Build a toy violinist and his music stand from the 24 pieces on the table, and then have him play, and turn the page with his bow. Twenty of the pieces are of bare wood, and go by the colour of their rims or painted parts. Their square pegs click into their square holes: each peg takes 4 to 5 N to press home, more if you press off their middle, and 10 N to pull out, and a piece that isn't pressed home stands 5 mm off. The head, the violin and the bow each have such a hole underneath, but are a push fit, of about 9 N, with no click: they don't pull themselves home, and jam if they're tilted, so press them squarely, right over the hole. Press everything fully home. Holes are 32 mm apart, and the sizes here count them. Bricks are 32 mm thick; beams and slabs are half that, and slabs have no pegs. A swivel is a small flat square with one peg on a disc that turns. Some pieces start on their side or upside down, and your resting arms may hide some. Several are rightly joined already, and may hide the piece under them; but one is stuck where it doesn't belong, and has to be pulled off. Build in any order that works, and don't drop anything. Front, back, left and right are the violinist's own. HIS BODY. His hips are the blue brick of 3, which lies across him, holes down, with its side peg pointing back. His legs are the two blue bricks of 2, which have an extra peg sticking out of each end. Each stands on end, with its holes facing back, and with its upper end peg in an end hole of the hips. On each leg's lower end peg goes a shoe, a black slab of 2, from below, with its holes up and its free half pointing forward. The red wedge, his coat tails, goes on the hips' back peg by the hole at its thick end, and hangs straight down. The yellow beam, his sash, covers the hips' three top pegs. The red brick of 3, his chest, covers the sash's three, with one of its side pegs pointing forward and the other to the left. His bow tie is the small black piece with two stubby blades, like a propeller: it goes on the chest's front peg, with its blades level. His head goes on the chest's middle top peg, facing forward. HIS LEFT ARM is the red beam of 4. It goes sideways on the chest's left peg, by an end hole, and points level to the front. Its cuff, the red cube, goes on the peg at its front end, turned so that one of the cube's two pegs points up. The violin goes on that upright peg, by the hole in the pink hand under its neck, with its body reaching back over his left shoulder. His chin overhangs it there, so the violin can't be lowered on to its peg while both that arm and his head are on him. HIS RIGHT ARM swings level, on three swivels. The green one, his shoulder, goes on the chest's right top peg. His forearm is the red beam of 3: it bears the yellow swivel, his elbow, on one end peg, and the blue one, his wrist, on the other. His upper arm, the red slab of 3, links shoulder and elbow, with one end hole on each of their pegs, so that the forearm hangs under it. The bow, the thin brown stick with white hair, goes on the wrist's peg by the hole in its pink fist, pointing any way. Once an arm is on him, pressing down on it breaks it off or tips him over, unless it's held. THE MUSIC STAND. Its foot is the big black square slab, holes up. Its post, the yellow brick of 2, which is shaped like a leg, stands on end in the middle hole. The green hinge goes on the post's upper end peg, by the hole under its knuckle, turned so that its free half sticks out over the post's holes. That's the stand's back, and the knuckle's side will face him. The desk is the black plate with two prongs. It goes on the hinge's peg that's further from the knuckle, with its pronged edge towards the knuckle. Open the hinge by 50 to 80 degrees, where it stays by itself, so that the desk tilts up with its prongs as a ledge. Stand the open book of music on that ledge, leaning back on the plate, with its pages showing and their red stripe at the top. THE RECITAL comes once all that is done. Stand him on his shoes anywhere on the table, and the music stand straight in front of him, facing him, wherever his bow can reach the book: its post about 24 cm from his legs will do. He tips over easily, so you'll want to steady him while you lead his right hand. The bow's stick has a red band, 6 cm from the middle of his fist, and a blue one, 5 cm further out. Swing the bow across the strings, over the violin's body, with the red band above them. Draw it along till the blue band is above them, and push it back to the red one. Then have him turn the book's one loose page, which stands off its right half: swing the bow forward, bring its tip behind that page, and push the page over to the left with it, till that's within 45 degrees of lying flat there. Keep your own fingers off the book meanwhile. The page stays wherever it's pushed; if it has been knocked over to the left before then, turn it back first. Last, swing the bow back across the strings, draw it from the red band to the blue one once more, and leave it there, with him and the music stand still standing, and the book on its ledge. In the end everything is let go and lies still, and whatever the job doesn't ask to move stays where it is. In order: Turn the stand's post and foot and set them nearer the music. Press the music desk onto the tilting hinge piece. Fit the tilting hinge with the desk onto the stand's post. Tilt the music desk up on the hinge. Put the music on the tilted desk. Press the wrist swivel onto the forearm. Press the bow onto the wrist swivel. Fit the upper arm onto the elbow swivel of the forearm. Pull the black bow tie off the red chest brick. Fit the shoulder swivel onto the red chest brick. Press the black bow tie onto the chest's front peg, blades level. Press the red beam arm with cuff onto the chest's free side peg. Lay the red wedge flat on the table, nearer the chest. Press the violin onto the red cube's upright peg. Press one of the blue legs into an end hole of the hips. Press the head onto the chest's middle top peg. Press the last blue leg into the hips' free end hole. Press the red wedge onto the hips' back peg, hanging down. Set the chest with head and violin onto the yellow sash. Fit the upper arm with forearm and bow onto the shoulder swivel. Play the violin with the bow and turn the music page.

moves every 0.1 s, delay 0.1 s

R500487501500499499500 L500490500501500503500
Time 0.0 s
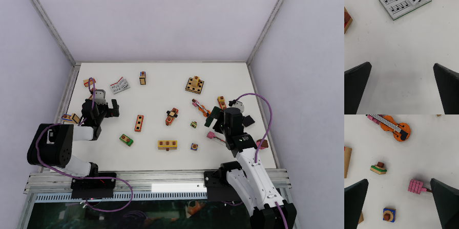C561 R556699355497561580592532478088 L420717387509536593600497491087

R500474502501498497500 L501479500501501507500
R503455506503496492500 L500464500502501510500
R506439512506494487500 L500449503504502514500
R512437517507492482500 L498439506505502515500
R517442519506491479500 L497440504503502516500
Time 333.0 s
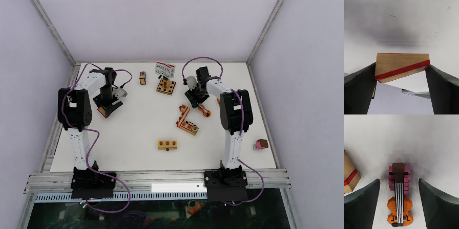C561 R538729397473592527574502567054 L410725379484598491570505429063

L497519481489503503490
L497519482489503503490
L497517481489503503490
L497515481489503503490
L497512480489503503490
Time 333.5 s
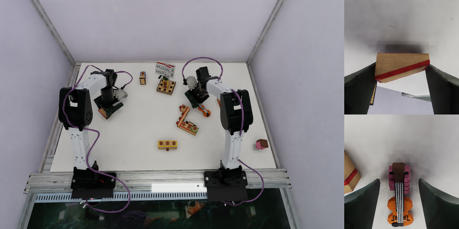C561 R538729397473592527574502567054 L411728379484598491570505429063

L497511480489503503490
L497510480488503503490
L497510479488503503490
L497508480489503503490
L497506482490502503490
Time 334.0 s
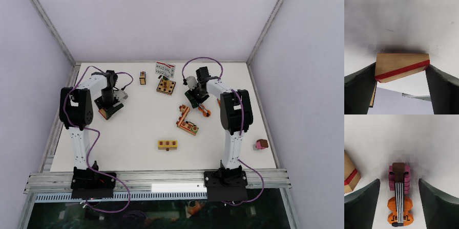C561 R538729397473592527574502567054 L410729378483598490569504428063

L497505484491501502490
L497505488493500501490
L498504492496500500490
L499503496
L500502499
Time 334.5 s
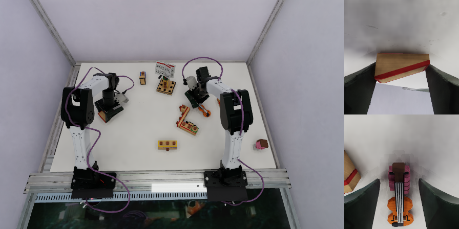C561 R538729397473592527574502567054 L410730374481596482568500426063

L500502501
L501502502
L501502502
L501502502
L501502502
L501502502
L501502502
L501502502
L501502502
R498501502 L502502502501500499524
R497501503 L503503502502500499524
R497501503500500500460 L503503502502500499523
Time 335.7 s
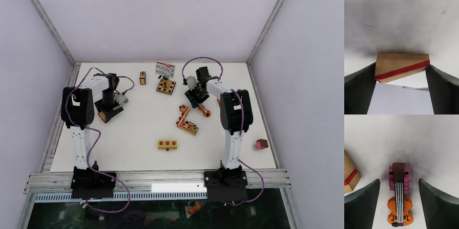C561 R538728398473592527574502567054 L410731373480596480567499426073

R498503501499500500460 L502498508504499499500
R498505499498500500460 L503498509504499498500
R498506498498500499475 L503498509504499498500
R498506498498500499475 L503498509504499498500
R499507498498500500475 L503498509504499498500
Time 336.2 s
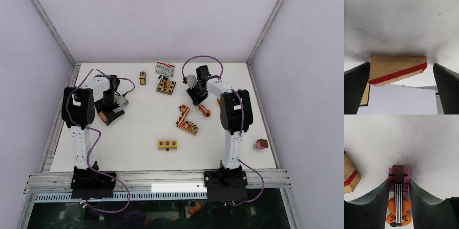C561 R538727399473592528574501568026 L409731372479595479567499426086

R499507498 L503498509504499498500
R500507498 L503498509504499498500
R501502498 L503498508504499498500
R501496499 L503498508504499498500
R501488499 L504493508503500498500
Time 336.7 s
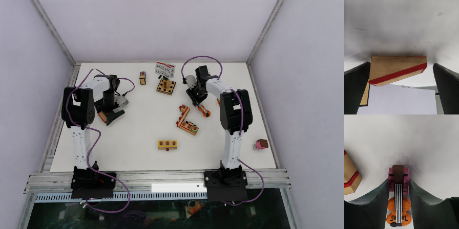C561 R537727398473592527574501568026 L409731372479596479567498426086

R501483499 L505489508503500498500
R501479498 L505482508
R501475497 L502477503
R506465499500502500490 L500472498498501504500
R511456501500504500490 L498468494496501505500
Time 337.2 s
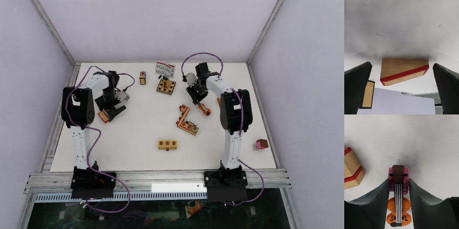C561 R537723399473593526574502568026 L412729378485598486569500427086

R512457501498511500490 L499462491499497505500
R511461499495517500490 L501456491503494504500
R508471494491523499490 L501454490508489504500
R504480490489526498490 L500449492514485503500
R499492486487528497490 L499449493518482503500
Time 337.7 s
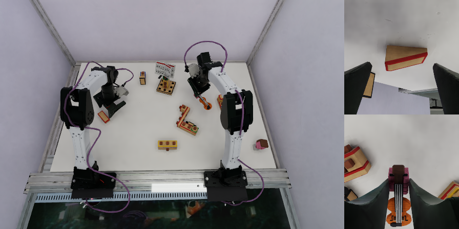C561 R538709402476593528582504558026 L413722380487599490573503432086

R496502483486529496490 L497456492519481503500
R488508479487530496490 L494469489518479504500
R481508479490530496490 L491478489517478504500
R474510478494530496490 L488482491517478505500
R469512478497529496490 L486482494518478505500
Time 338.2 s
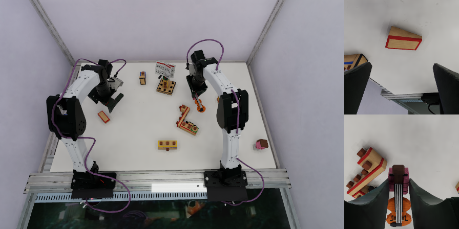C561 R533708397487597522596506529026 L415710379489599509586514451086

R477513482498524496490 L486484495515482506500
R479519482500520497490 L482484496516481507500
R480521486503517497490 L480486495516480507500
R488517491504513498490 L477487493518477508472
R495507497505509498490 L474485493520475508472
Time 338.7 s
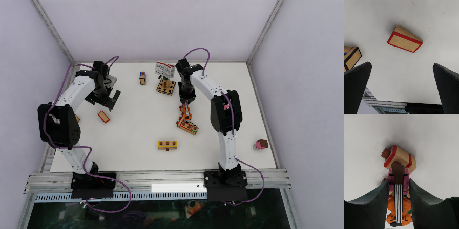C561 R522715389496598520600503507026 L414707378486596523594520472082

R499497504506506500490 L472484495521474508479
R504494505505504499490 L471485496521474508500
R506494503504503499490 L469487497520473508500
R507495501503503499490 L468489496520473509500
R506495501503502499490 L466489496520472509500
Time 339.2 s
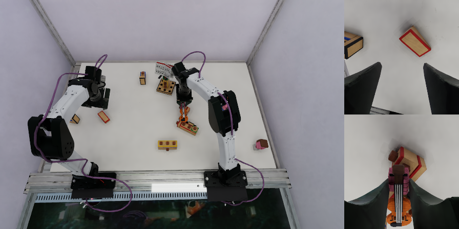C561 R519717389497598522600502502026 L408705376476590538597525501058

R505494501 L465489495520471509500
R503494502 L463488495520471509500
R502497501 L462488495520470509500
L461489493519470510500
R501503499 L460489493519470510500
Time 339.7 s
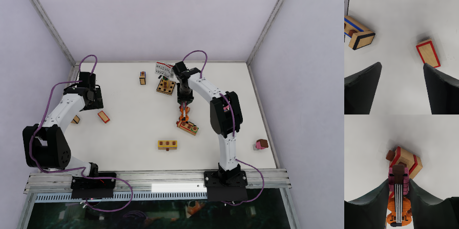C561 R520715389498597525600502501026 L400704375462581545591525533058

R500502499 L459490492519470510500
L458491491519470510500
L458491491518469510500
L458491491518469510500
L458492491518469510500
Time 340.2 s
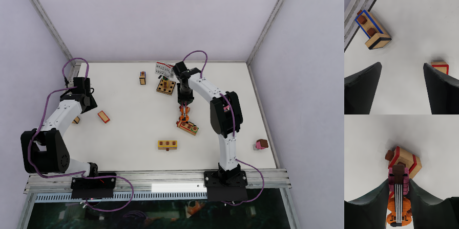C561 R520715389498597525600501501026 L389705374445571544576520562058

L457495489517468511500
L457498488516468511500
L459500488515468511500
L467501488511475510500
L472505487509477509500
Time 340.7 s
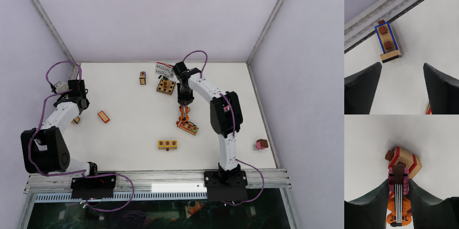C561 R520715389498597525600501501026 L378705374430561537553509584058

L475505487508479509500
L476505487507480509500
L478505486505482509500
L481505486503484508500
L484504486503486508500
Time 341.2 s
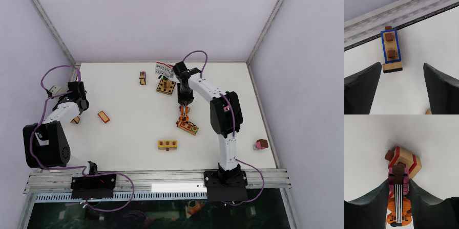C561 R520715389498597525600501501026 L373709374424557530538502593058

L485505486502486508500
L485505486502486509500
L485506485501486509500
L486504485500488509500
L487500484500490508500
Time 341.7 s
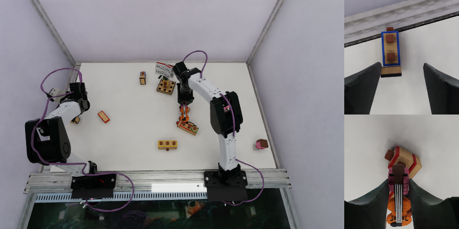C561 R520715389499597525600501501026 L371712374421556526530498595058

L488497484499492508500
L489497484498493508500
L489497484498493508500
L490497484498493508500
L490496486498494508500
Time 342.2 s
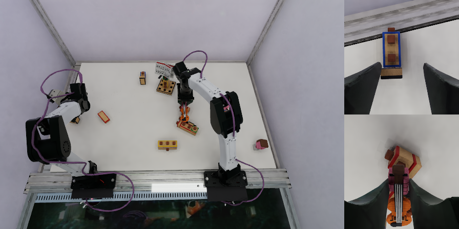C561 R520715389499597525600501501026 L371713374420555524527497596058

L492494489498495507500
L493493493499497506500
L495493496500498504500
L498495498
L499496500
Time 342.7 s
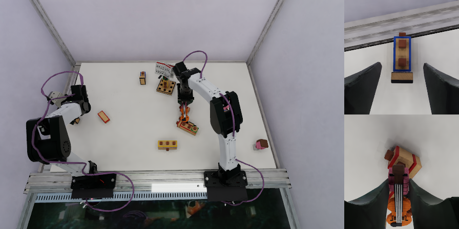C561 R520715389499597525600501501026 L368713370416551519522500597058

L500497501
L501498501
L501499501
hold
hold
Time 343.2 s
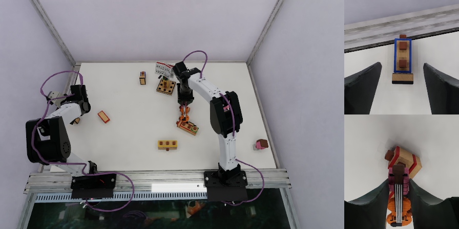C561 R520715389499597525600501501026 L368711370415550519522500598058

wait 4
R502501502 L501507501
R504502504 L500512501
R504503503 L500517502499500499500
R504503503 L499520503
R504503503 L498523503
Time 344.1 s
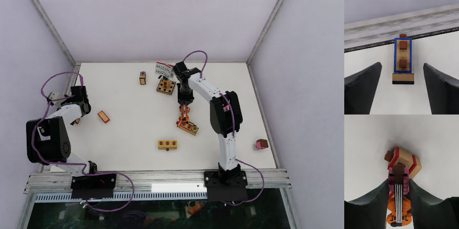C561 R521715389499597524600501500026 L368713370415549520522499598058

R502503502 L498526502
R502503502 L498526501
R502503502 L498525503
R502503502 L499524503
R502503502 L499522503
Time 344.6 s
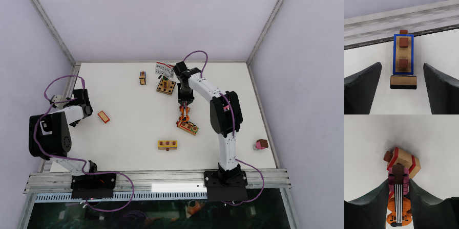C561 R521715390499597524600501501026 L367719370415549519522500598058

R502503501 L499520502
R501502500 L499518502
R501502499 L499517502
R501502498 L499518502
R501503497 L500518501
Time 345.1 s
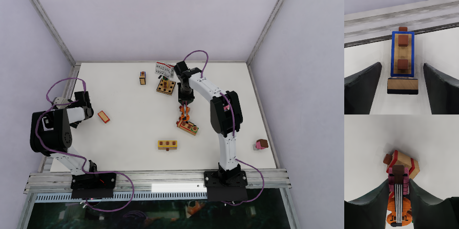C561 R521716391498597526600502501026 L367724371415549519521499598058

R501502497 L500515501
R501502498 L501513500
L500510501
L501510500
L501510499497500499500
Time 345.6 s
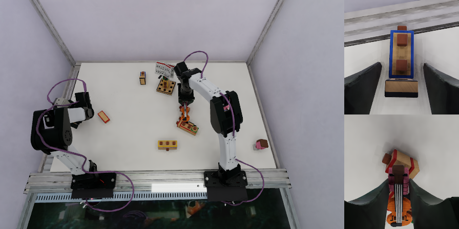C561 R521716390498597525600501501026 L367725371415549520521498598058

L501511499497500499500
L501509499497500499500
L501505501
hold
L500499502
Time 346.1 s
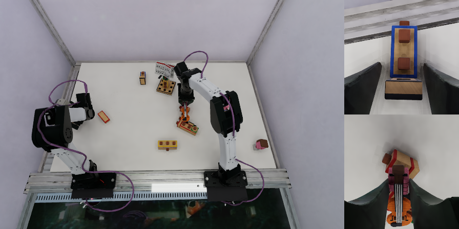C561 R521716390498597525600501501026 L367728370415550518522502598058

L500499502
L500499502
L500498502
L500498502
L500498502
L500498502
L500498502
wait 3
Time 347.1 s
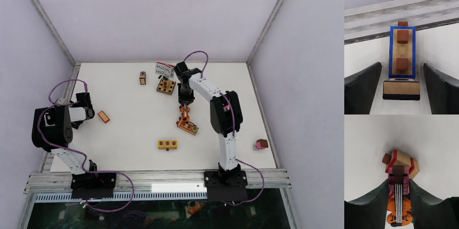C561 R521716390498597525600501501026 L367728371415550518522501598058

hold
R498501499 L500500500500500500460
R496501498 L500500500500500500460
R496502498 L500500500500500500460
R497502499 L500500500500500500470
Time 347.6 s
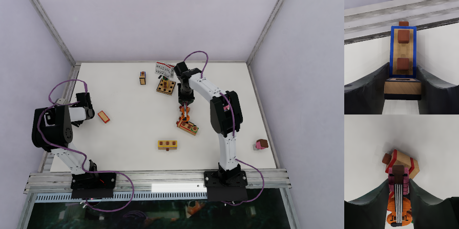C561 R521716390498597525600501501026 L367728371415550518522501598031

R497503499 L500500500500500500470
R497503499 L500500500500500500470
R497504499
R497505499
R497506499 L500495500
R497506499 L500490500
R497507499 L500485500
R496507499 L500480500
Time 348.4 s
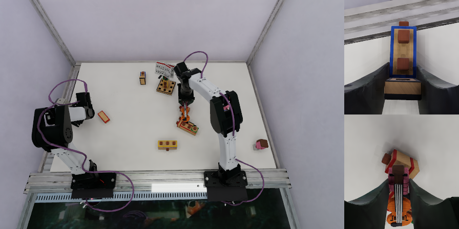C561 R521717390499597524600501501026 L367728371415551517522503598031

R496506499 L500478500
R496506500 L500477501503500501490
R497505500 L500478502504500501490
R497505500 L500480501503500501490
R496505500 L499480501
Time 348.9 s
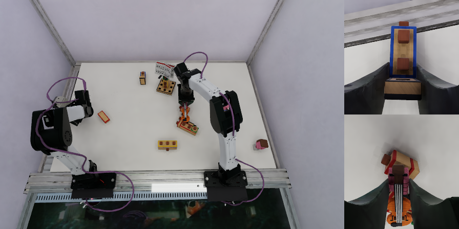C561 R521718390499597524600501501026 L367724370416551517522504598031

R497505500 L499479502503500501490
R499504501 L499482502503500501490
R499504501 L499485502503500501490
R499504501 L499488501503500501490
R499503501 L499489501503500501490
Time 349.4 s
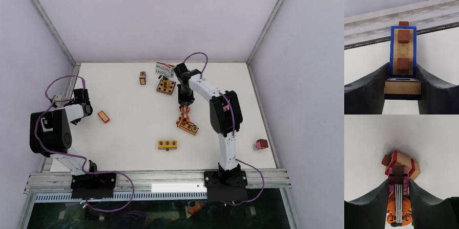C561 R521718390498597524600502501026 L367721370416551517522504598031

R499503501 L499489502503500501490
R500503501 L499493502
L500497501
hold
hold
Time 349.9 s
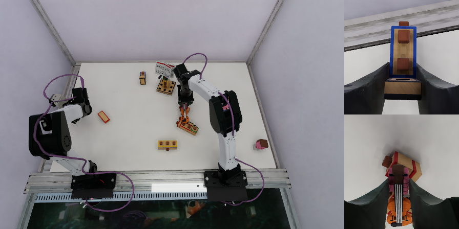C561 R521719390498597524600502501026 L367718371415550518522501598031

hold
R500501500
R500503500
R504516492496500498490
R507528484491500496490
R511538476486500494490
R514546467481500492490
R514545468481500492490
R514545468482499492490
R514544468482499492490
R514544468482499492490
R509530479488499495490
R505516489493499497490
R502507494497499499490
R499497500500499500490
R500498500
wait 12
R500499500500500500523
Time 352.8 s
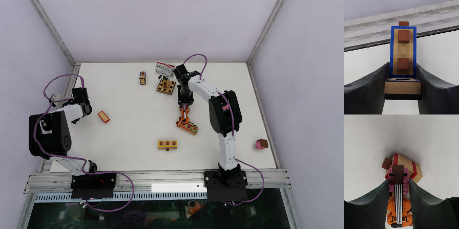C561 R521720390498597525600502500026 L367718371415550518521501598031

R500499499500500500523
R500499500500500500522
R500498500
R499497500
R499497500
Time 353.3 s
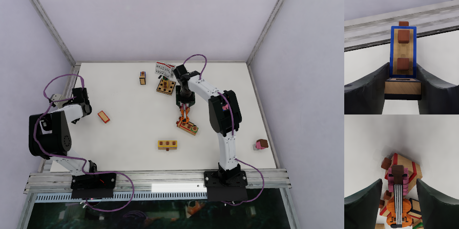C561 R521721390499597524600501501048 L367718371415550518521501598031

R499494500
R499490500
R499485500
R499482500
R499479499
R500477497
R508469494
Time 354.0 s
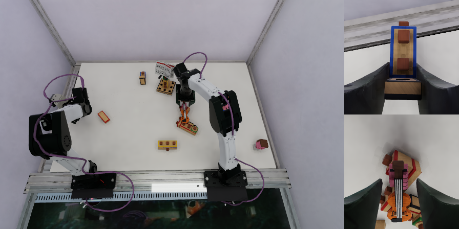C561 R521718390499597523600501501048 L367718371415550518521501598031

R516460492501502500500
R528458487500500499500
R536455485501498498500
R544459483500496497500
R548467479499495497500
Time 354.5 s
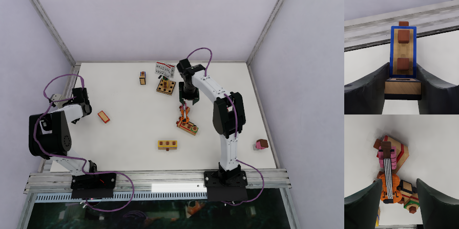C561 R527709387500598522600499502048 L367718371415550518521501598031

R548477474496494496500
R548485470494493495500
R535490475495494496500
R534491475495494497540
R536491473494495497540
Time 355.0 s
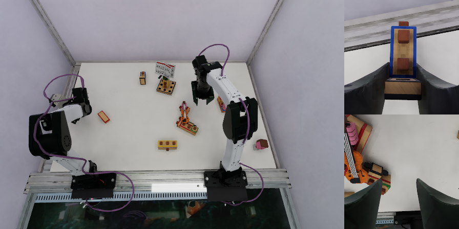C561 R542701381504598518600495507053 L367718371415550518521501598031

R543491470493495496529
R534491475495497497500
R534492473494496498500
R534494471493496498500
R541495466492496498500
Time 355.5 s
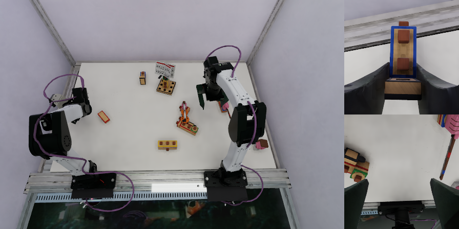C561 R554699375507599513599492512087 L367718371415550518521501598031

R533495471493497498500
R532495470493497499500
R531495470492497499500
R537498464490497500500
R531497470492498500500
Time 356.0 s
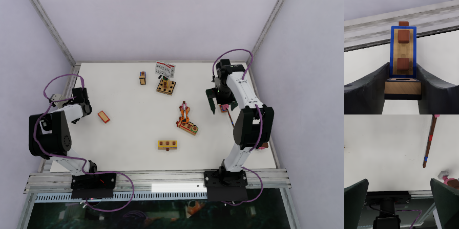C561 R567698368509600505598491515087 L367718371415550518521501598031

R530498468491499501500
R529498466490499502500
R534499461488499502500
R527499466490500502500
R525498465491501503500
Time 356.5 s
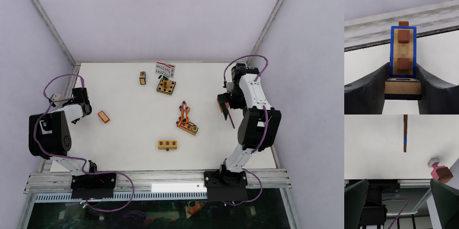C561 R581698359508599494599493515087 L367718371415550518521501598031

R525499464490501504500
R531500459489502505500
R524500465491503504500
R523502465491504505500
R523503465491505506500
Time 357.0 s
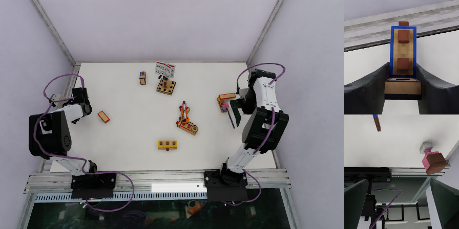C561 R593699350504599485599497510087 L367718371415550518521501598031

R528505461489507507500
R531507461491512507500
R525510465492512506500
R515510474493509505500
R510512479495505504500
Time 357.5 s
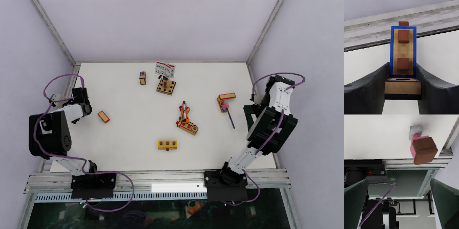C561 R605700341498598479600502497087 L367718371415550518521501598031

R508513484496501504500
R508514485496500503500
R507512488497500503500
R506511490497500502500
R505511490497500502500
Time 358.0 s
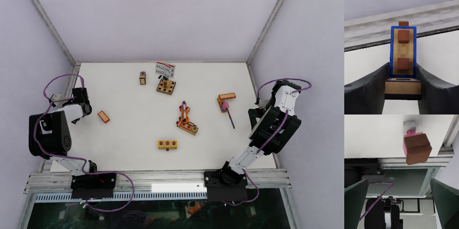C561 R609702337495597478600504495087 L367718371415550518521501598031

R505511490497500502500
R505511489497500502500
R504511489497500502500
R504511489497501501500
R503509489497501501500
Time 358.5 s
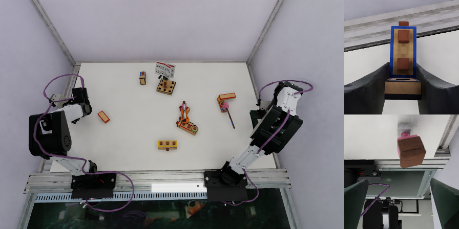C561 R612704337495597478600504495087 L367718371415550518521501598031

R501508490497501501500
R499507491497501502500
R498506491496501502500
R497506491496501502500
R497505491497501502500
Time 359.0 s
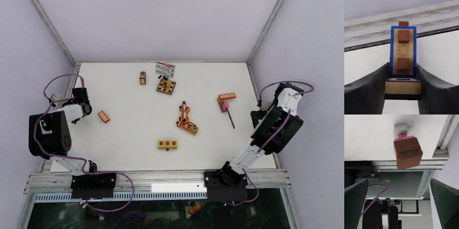C561 R613705336496597478600503495087 L367718371415550518521501598031

R497504492497501502500
R499502495
R500501498
hold
hold
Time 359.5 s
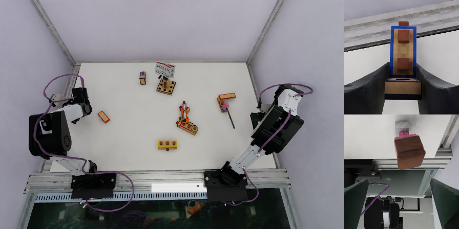C561 R612706334494597476600505494087 L367718371415550518521501598031

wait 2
R500505497
R500511495499501502500
R501516493
R504518495500502501500
R504513499
R504512502
